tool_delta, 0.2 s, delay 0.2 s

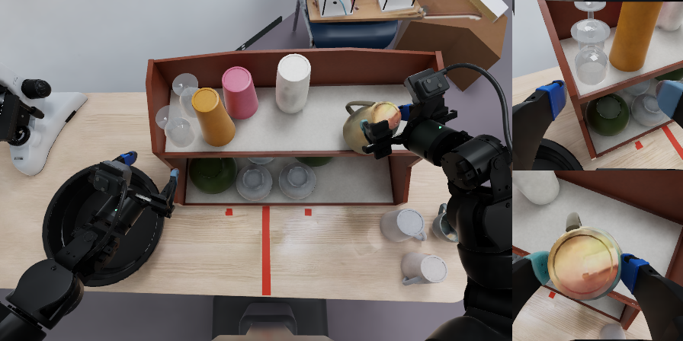R 204 529 250, -28 74 61, 92 4 38, 64. L -226 545 177, 33 40 86, 93 0 -36, 81. Camera 850, -5 96 28, 100 6 0

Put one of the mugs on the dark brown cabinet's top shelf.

R544515538504494493459 L500500500500500500501
